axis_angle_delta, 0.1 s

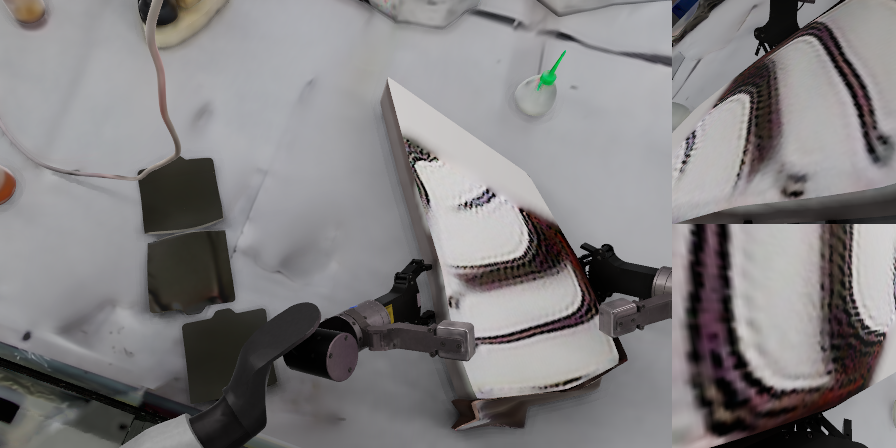R 408 -452 41, 45 56 -69, 77 14 62, 0. L 372 -209 38, 42 -72 -56, -86 -11 -50, 70. Camera 152 5 875, 37 -8 -92, -5 -100 7

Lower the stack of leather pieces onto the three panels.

right position: 0.3 2.1 1.0; rotation: 0.62 -0.46 0.63 3.6
left position: -0.5 -1.9 2.6; rotation: -0.76 -0.35 -0.55 3.7; gripper: 7.0
